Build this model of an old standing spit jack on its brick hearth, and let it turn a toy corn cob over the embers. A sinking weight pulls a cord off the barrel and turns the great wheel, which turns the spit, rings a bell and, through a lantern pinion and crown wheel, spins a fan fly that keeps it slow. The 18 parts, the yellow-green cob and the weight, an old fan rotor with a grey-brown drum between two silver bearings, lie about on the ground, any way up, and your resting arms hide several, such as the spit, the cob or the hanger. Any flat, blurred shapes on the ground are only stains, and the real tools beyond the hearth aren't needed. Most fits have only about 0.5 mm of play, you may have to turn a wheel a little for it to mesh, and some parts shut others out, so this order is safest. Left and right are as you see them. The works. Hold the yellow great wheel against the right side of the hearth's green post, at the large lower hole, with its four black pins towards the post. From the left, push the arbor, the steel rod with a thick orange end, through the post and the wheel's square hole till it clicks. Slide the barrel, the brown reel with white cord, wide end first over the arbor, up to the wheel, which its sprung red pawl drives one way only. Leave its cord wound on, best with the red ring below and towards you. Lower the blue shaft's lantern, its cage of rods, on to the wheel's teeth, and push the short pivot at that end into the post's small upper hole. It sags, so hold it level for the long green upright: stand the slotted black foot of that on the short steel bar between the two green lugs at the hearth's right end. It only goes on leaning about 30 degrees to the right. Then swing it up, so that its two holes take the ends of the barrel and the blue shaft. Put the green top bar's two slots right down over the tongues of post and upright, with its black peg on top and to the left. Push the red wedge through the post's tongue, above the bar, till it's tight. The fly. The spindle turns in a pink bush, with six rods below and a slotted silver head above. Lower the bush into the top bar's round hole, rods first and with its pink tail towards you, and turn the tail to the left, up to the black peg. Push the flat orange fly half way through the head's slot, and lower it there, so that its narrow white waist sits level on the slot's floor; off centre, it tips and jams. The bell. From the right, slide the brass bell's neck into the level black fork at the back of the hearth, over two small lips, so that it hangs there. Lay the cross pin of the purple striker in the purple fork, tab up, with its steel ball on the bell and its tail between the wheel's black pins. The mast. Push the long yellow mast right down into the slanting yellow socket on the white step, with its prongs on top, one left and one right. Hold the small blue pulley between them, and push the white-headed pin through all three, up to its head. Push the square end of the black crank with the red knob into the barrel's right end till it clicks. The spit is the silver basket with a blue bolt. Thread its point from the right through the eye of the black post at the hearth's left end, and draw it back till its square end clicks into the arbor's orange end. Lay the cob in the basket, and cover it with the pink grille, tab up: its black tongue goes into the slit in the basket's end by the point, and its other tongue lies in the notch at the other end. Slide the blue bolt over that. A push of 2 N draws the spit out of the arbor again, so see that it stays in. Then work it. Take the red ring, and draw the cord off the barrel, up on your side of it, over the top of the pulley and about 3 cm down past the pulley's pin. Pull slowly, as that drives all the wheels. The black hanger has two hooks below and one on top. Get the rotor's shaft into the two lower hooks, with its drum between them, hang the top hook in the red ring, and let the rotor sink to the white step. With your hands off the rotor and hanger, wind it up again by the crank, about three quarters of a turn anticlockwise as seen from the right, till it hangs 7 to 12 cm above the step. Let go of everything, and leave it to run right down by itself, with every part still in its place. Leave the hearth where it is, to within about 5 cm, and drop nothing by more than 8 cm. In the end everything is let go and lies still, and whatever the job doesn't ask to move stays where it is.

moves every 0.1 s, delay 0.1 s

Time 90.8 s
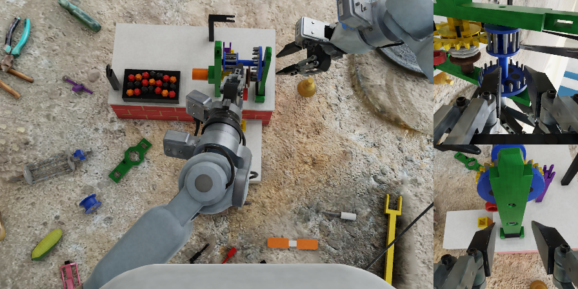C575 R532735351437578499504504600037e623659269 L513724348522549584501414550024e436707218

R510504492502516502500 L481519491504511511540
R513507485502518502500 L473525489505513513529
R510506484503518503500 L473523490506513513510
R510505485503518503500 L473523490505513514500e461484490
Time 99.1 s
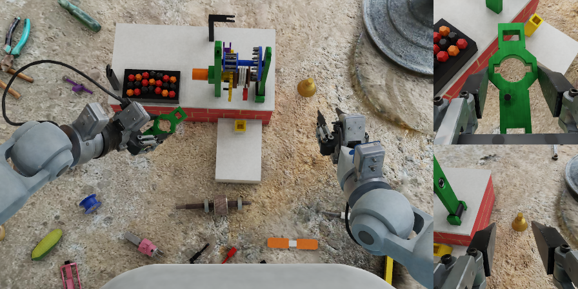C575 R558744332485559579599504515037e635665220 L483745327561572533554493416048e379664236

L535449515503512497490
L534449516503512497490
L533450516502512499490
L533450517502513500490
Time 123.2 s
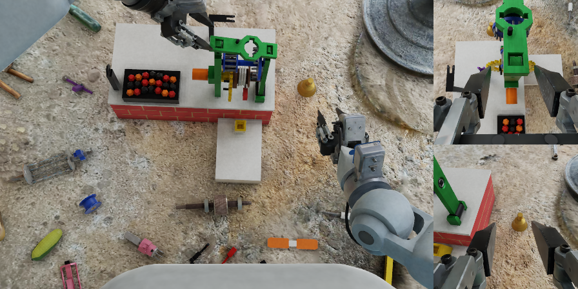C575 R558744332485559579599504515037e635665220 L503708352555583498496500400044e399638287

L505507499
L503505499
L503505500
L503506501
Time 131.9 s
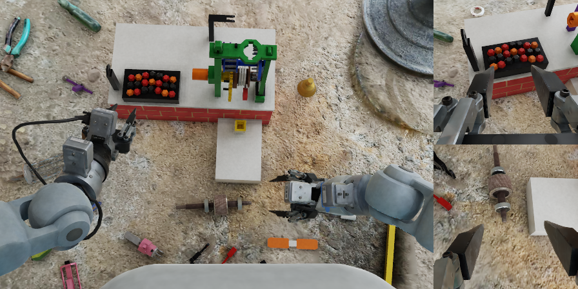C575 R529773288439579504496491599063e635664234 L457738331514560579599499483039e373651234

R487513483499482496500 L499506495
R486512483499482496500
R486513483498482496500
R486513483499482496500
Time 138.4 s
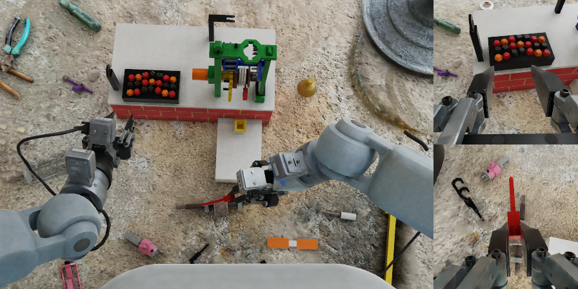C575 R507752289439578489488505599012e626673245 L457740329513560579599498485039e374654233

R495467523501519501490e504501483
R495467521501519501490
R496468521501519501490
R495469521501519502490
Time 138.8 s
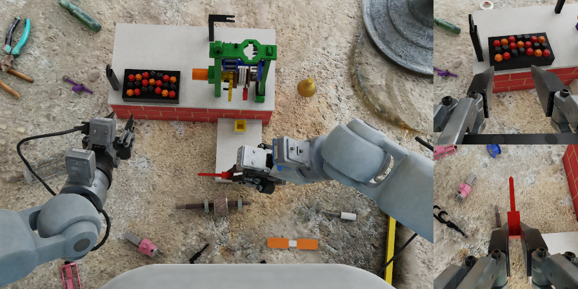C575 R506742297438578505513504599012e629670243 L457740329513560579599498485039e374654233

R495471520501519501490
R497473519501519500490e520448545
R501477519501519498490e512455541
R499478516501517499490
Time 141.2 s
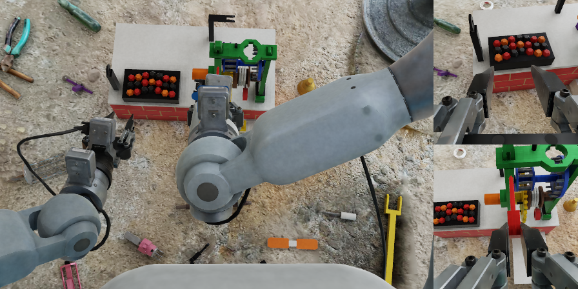C575 R501717330498578562600505497012e580623307 L457740329513560579599498485039e374654233

R500496512
R500498511
R500498510
R500498508e495490501
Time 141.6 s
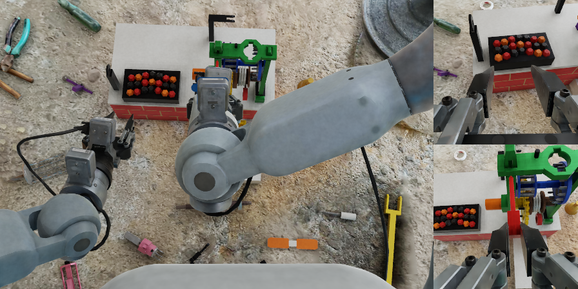C575 R501717332499578563600504497012e579620307 L457740329513560579599498485039e374654233

R499498505e494490501
R499497504
R499498502
R499498502
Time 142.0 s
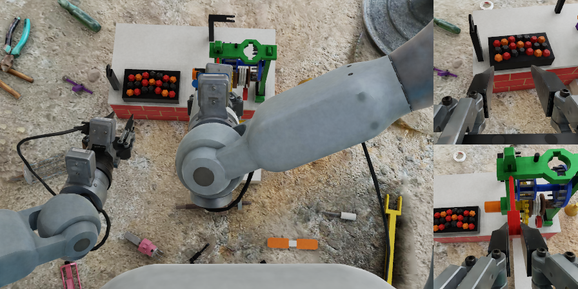C575 R501717333499578563600505496012e579618307 L457740329513560579599498485039e374654233

R499499501
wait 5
R500500504
R500501507
R501501507
R502501507
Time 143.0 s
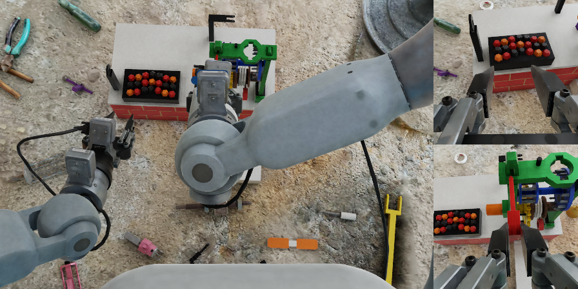C575 R501717336498577563600505496012e579617307 L457740329513560579599498485039e374654233

R501501507
R501501507e499493500
R501501507e499492500
R501500509
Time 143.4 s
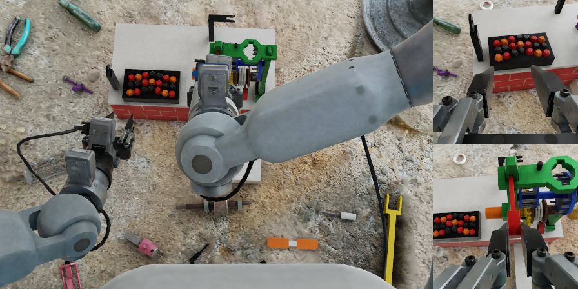C575 R501717338499578563600505496012e579617307 L457740329513560579599498485039e374654233

R501500509
R501500508
R500499508
R500499508
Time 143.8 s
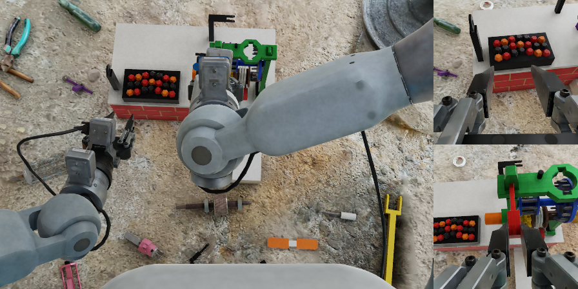C575 R501717341499578563600505496012e579616307 L457740329513560579599498485039e374654233

R501499508
R501499508
R500500508
R500500508e500495500
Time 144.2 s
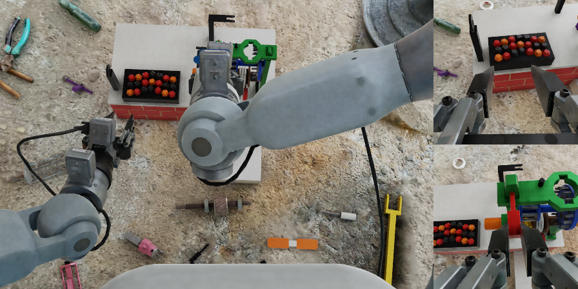C575 R501717344499578563600505496012e580616307 L457740329513560579599498485039e374654233

R501500508e500494500
R501499508
R501500509
R501500511
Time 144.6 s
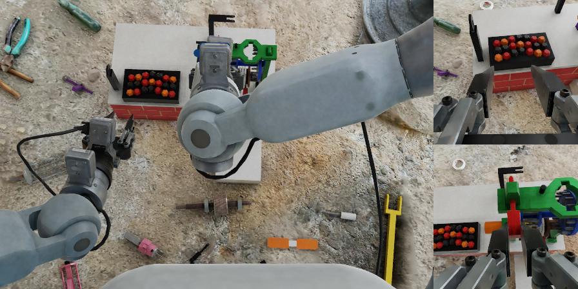C575 R501718345498578562600505497012e579614307 L457740329513560579599498485039e374654233

R500500500
R500500500500500500490
hold
hold
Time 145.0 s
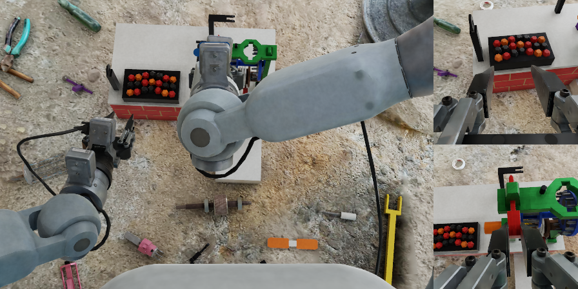C575 R501718345499578562600504497012e579614307 L457740329513560579599498485039e374654233

hold
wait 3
R500500501500500500514
R500500501500500500512
R500500501500500500510
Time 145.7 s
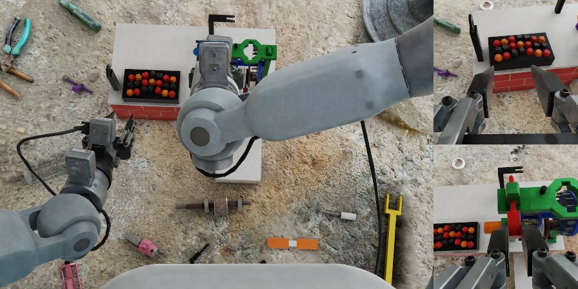C575 R501718346499578562600504497020e579614307 L457740329513560579599498485039e374654233

hold
hold
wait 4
R500493494
R499487489
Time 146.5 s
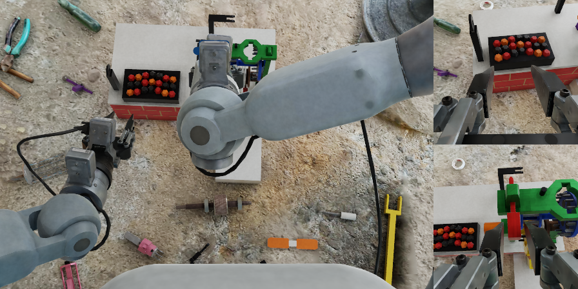C575 R501717345499578562600504497022e580613307 L457740329513560579599498485039e374654233

R498473482
R498464479
R497474487
R498490495
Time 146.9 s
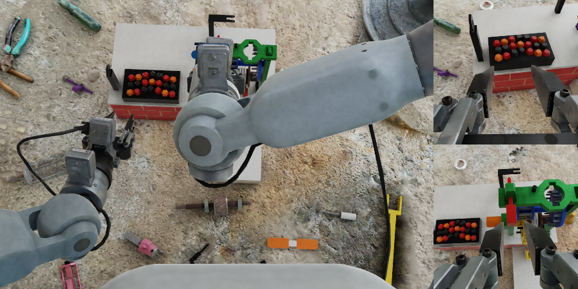C575 R501707339498578562600504497022e581609306 L457740329513560579599498485039e374654233

R501499498
R502500499
hold
hold
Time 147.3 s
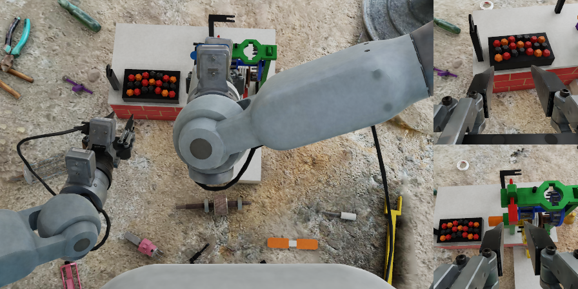C575 R501707339498578562600504497022e582609306 L457740329513560579599498485039e373652233

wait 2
R507510491497505503540 L500505492500507501525
R514520482494509507540 L500511485499513502525
R513521481494508506532 L494514485499510502517
R512521481494508506514 L496513486499511502505
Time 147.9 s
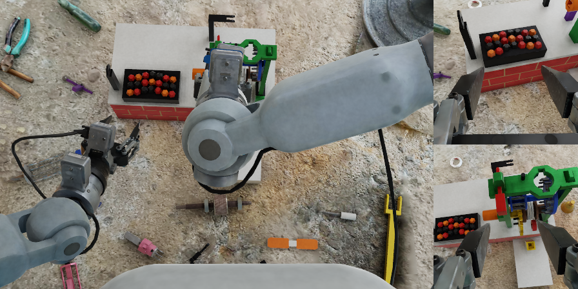C575 R506712334499582558598511486061e586613305 L458743324524560576596499471063e371648231

R514524478493510508500 L498514483499514502500
R512521481494508506500 L494513486499511502500
R511521481494508506500 L494513486499511502500
R513523479493510508500 L497514484499514502500
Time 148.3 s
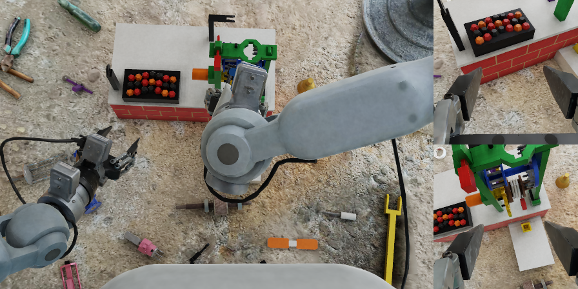C575 R512721327498586551594518471063e594620302 L459748318537562570588500453063e370644229

R513520481493508506500 L495512487499511502500
R512520481494508507500 L494512488500511502500
R513522480494510508500 L497512485500514502500
R513521480493508506500e525531482 L494512488499511503500
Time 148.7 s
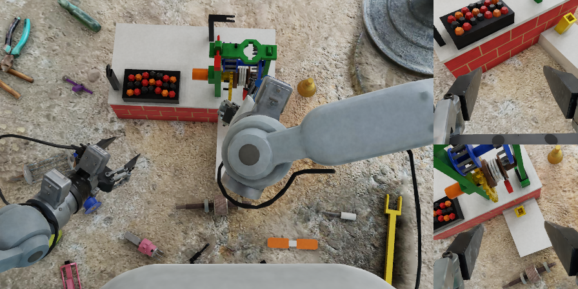C575 R517728321497590544588524459063e602627298 L459752312547563562579502439063e369642229

R511520481494508507500e527534478 L495511489499511502500
R513523478493510508500 L497513485500514502500
R512521480494508506500 L494512488500511502500
R511520481494508506500e523528472 L494512489499510502500
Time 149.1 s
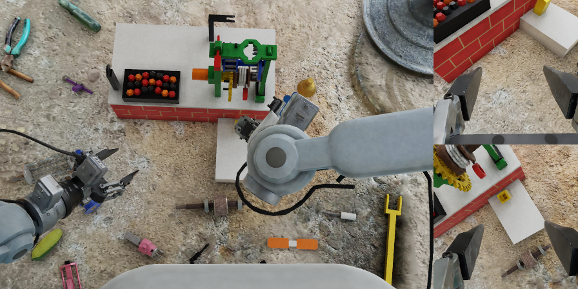C575 R523736313493593537579527446063e614639287 L458757305556565552566503425063e369641229

R513522479493510508500e528533463 L497512486500514502500
R512521480493509507500 L496511489500511502500
R511520481494509507500 L496512489499511502500
R513522480493510508500 L498512485499514502500
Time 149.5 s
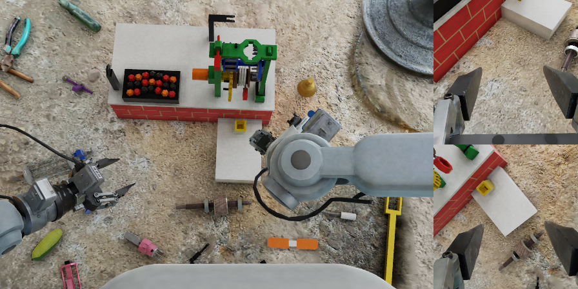C575 R528744306488595529568530433063e623648275 L458762298563567540551503414063e369641230

R514520481494508506500e519522462 L496511489500511502500
R513519483494508506500e518523459 L496511489500511501500
R514523478493511508500 L498513485500514501500
R514521483494509506500 L496511489500511502500
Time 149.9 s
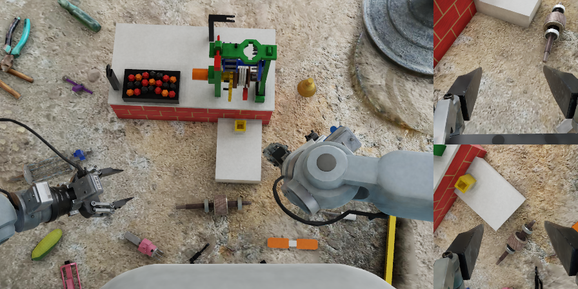C575 R534752299482596523556529423063e630653262 L457766292568568528534504406063e370644231

R515521482494509505500 L496511490500511502500
R515523482494510507500e513510460 L498512486499514502500e503511502
R516521482494508506500e510511461 L497511489499511502500e503510501
R515521482493509506500 L497511490500510501500
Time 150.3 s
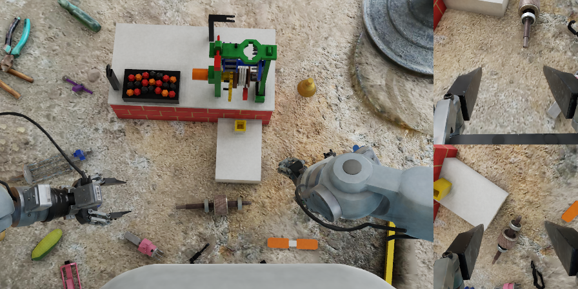C575 R539759293477596518546527415063e635654251 L457770287570570516520503402063e371647233

R515523482493511507500 L498513484500514501500
R516521484495509505500e506502471 L497511488500511501500
R517521482494509505500e505503469 L496511490500511502500
R516523480493511508500 L497513485499514502500
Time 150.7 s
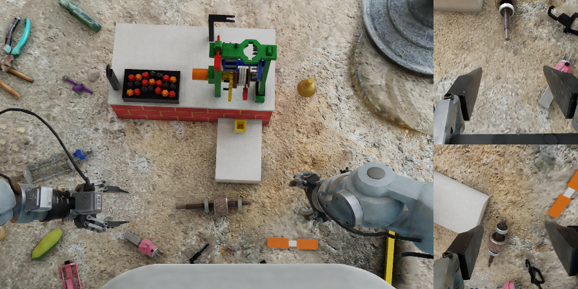C575 R543766287470594513532523408063e638655239 L456775280571571503502503400063e373650235

R517521484494509505500 L499510489499511501500
R518522483494509505500 L497511490500511502500
R516523480493510508500 L497513485500514502500
R517523480494510505500 L499510489500511501500
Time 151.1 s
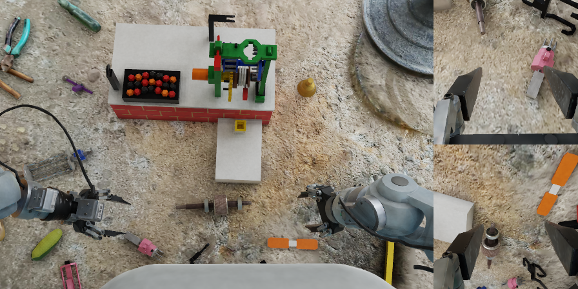C575 R551775279462592509516516403063e638658225 L456780273568572488481502402063e375655239

R517522481494510505500 L498510489500511501500
R514520483494509507500 L497511487499512502500
R518521482494509505500 L498510489499511502500
R512513489496506502500 L498506495500506501500
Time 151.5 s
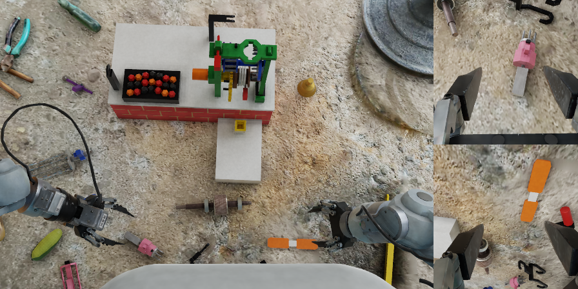C575 R555781274456589507505510401063e636662212 L455783269564573478467501406063e377658241

R509511491497505502500e489511477 L498505496500505500500
R507510492497505504500e488512477 L498505494500506501500
R509511490497505503500 L499505494500506501500e504507500
R509509492497504502500 L499504495500505501500e503507499
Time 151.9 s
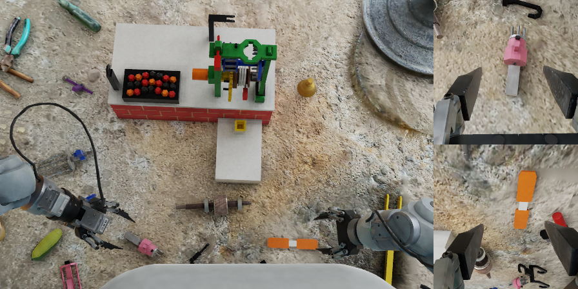C575 R558785271453588506499506400063e632666203 L454785266562574473459500409063e379660243

R506507494498503502500e488510483 L500504496500503500500
R505507494498503502500e485513480 L500503497500503500500
R505507494498504502500 L499503496500503500500
R506507495498503501500 L499503496500503500500
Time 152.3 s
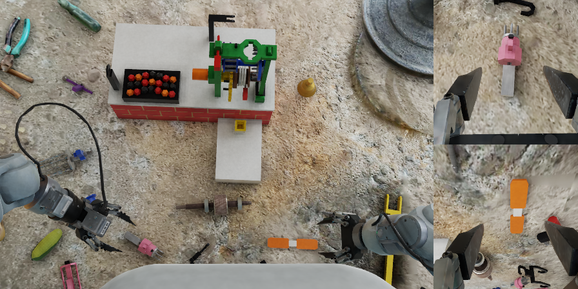C575 R559787269451587506495504400063e628670198 L454787265560574470455500411063e380661243

R505506494498502501500e486510485 L499503497500503501500
R502504496e486510485 L500501498
R501502498 L500500500
R502501500
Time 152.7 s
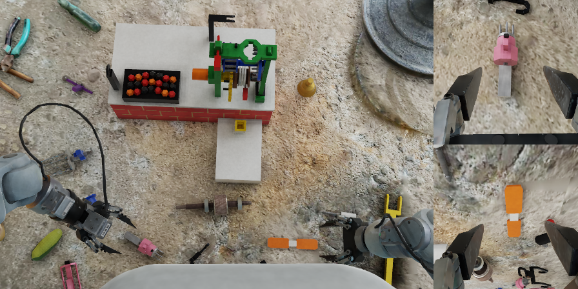C575 R560788269450586505493502400063e625672195 L454787264559574468453500412063e380662244

R501501498
R501501498
R501501498
R501501498
R501501498
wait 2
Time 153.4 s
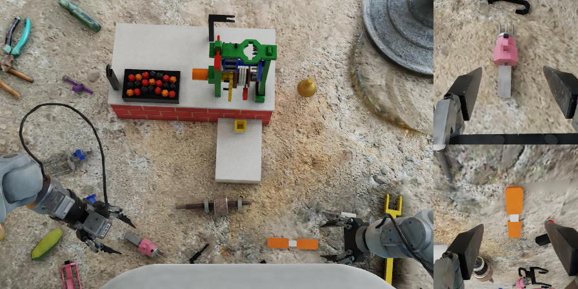C575 R561789268450586505493502400063e625672194 L454787264559574468453500412063e380663244

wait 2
L507510500501502501484
L512518500502504502484
L515519500502504501488
L510516498
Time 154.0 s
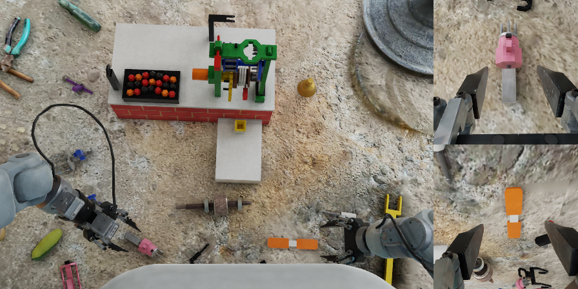C575 R561789268450586505493502400063e625672194 L458792264556576467449501414048e383665245

L507513497
L506511495500500501500
L503508497
L504506497
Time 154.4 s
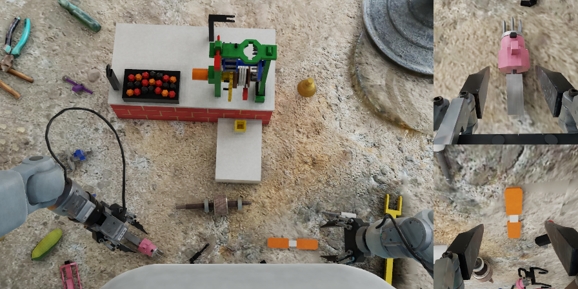C575 R561789268450586505493502400063e625672194 L460796263555577467448501415048e385669247

L503506497
L504507496
L504507496
L504507497
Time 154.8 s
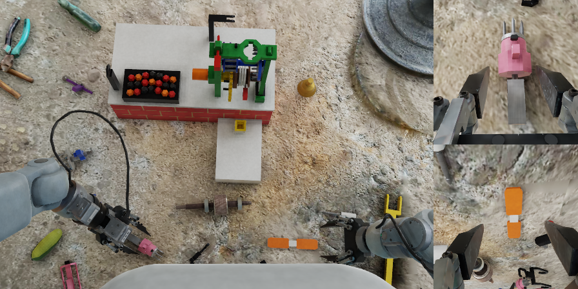C575 R561789268450586505493502400063e625672194 L462799262555577467448501415048e386670247

L502505498
L501503498
L500502499
L500502499500500500460
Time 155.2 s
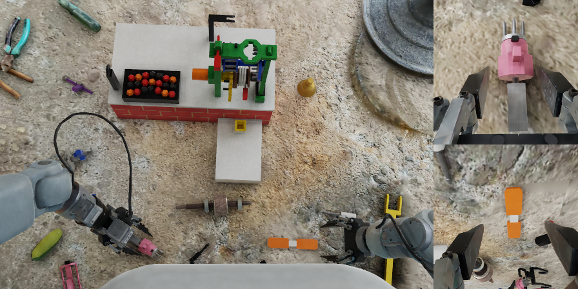C575 R561789268450586505493502400063e625672194 L463799262555577467448501415048e387671247

L500501499500500500460
L500501499500500500463
L500501499500500500469
L500501499500500500469
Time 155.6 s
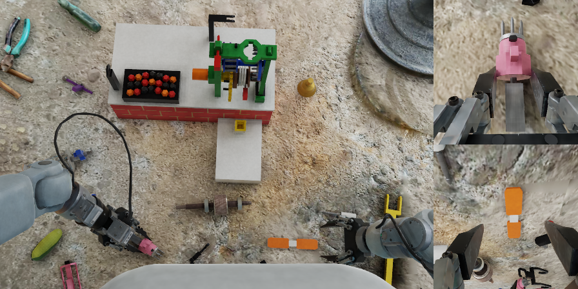C575 R561789268450586505493502400063e625672194 L463799262555577467448501415032e386670247

L500501499500500500469
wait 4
L502478502501501500490
L504455505503501501490
L515448519509504503490
L527452527513508504490
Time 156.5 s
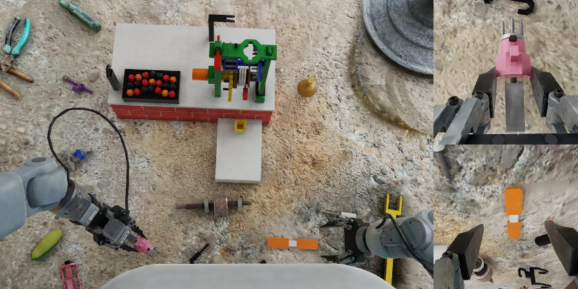C575 R561789268450586505493502400063e625672194 L463786265549583471445504417032e381663246

L533456531515510504490
L530459532516509505490
L529460531516509506490
L529460530516509506490
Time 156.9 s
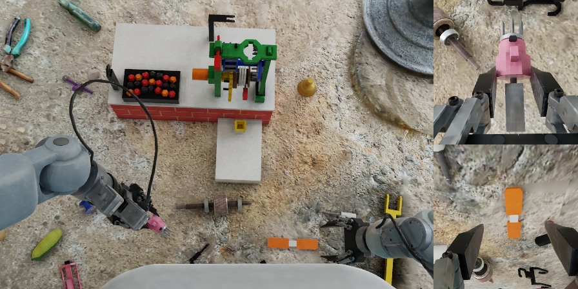C575 R561789268450586505493502400063e625672194 L471774277537591483435513425032e380659249

L530461531516510506490
L530461530515510506490e511506516
L529461531515509506490e513507518
L529461531516509506490
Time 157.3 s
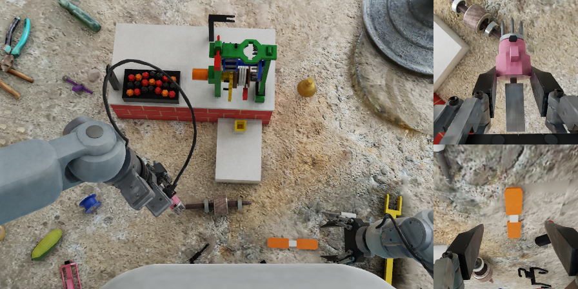C575 R561789268450586505493502400063e625672194 L481759291523597502423520440032e384659257

L528461531516509506490
L528462529515509506490
L526463530515509506490
L526463530515510507490
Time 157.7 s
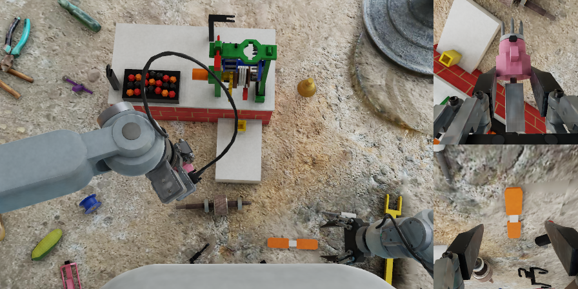C575 R561789268450586505493502400063e625672194 L488747303515597518415522453032e391660267

L525464530516509507490
L526464530516509507490
L524464529515509507490e530476540
L525463530515509507490e531467541
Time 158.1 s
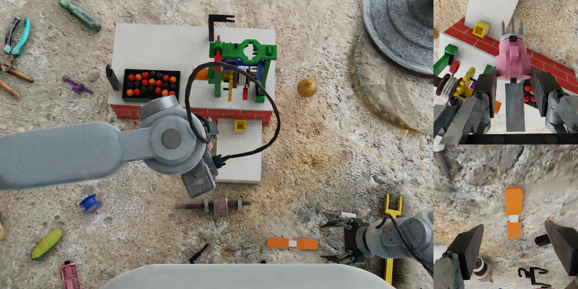C575 R561789268450586505493502400063e625672194 L497734315508592537407521469032e402657281

L522463533516510508490
L523465532516509508490
L522465532516508508490e534464530
L523465531515509508490e534456529
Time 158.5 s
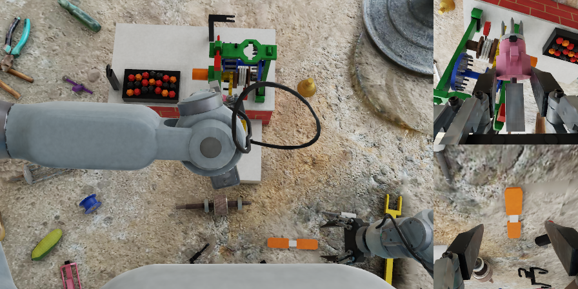C575 R561789268450586505493502400063e625672194 L506720328504583556402515485032e414645294

L521463534516509509490
L520464534517508509490
L521468534516508508490e531461515
L521471536515508508490e530457513
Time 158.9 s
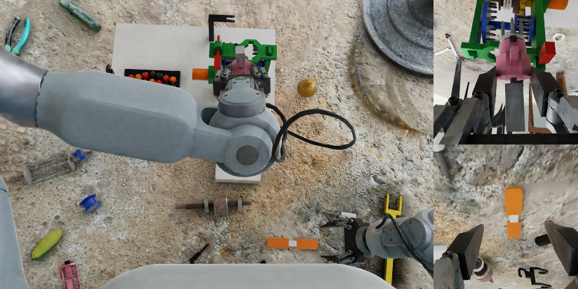C575 R561789268450586505493502400063e625672194 L515707342503569572400505500032e426633302

L511484530510504505490
L503499519503501502490
L499507511e505487502
L500506508e507484502
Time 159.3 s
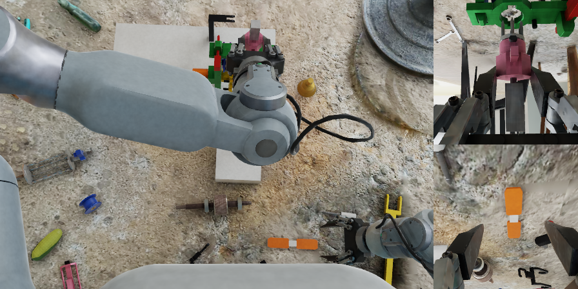C575 R561789268450586505493502400063e625672194 L518704350503564577400500504032e432624305

L500502509
L500502508
L500503507
L500504507501500501490e507490501
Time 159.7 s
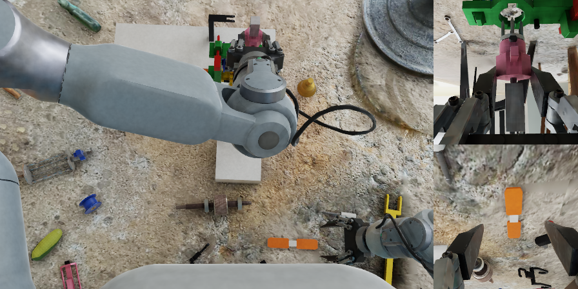C575 R561789268450586505493502400063e625672194 L518705353503563578400500504032e434621306

L500504504e507489501
L500499503
hold
hold
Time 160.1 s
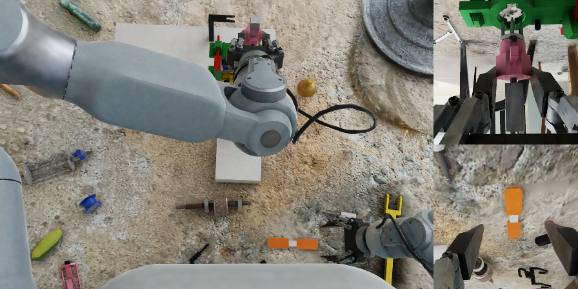C575 R561789268450586505493502400063e625672194 L518706354503562578400499504032e435619306

hold
L500502500
L499505498
L499505498
L500506498
L501506499
